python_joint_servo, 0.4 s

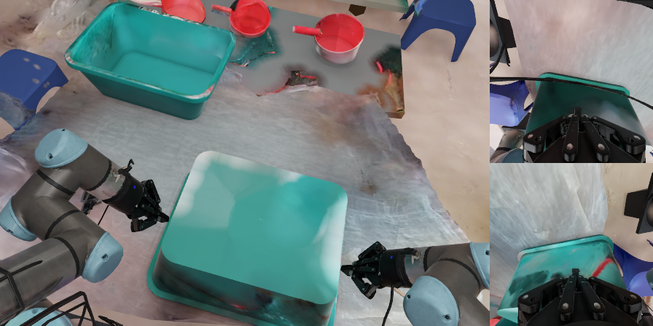R joints 50 -119 141 -97 -64 -120, 309 -242 144, 10 49 -87, -98 22 1, 1. L joints 68 -112 147 -142 -115 53, 314 206 148, 10 -50 -86, 98 20 0, 0. Camera -6 1 956, 55 6 -84, 24 -97 9
right.servo_j([0.878, -2.077, 2.456, -1.688, -1.110, -2.103])
right.gripper.move(0.001)
left.servo_j([1.188, -1.960, 2.561, -2.482, -2.006, 0.923])
left.gripper.move(0.000)

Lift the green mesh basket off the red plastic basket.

right.servo_j([0.891, -2.078, 2.458, -1.697, -1.108, -2.088])
right.gripper.move(0.000)
left.servo_j([1.174, -1.956, 2.564, -2.492, -2.001, 0.909])
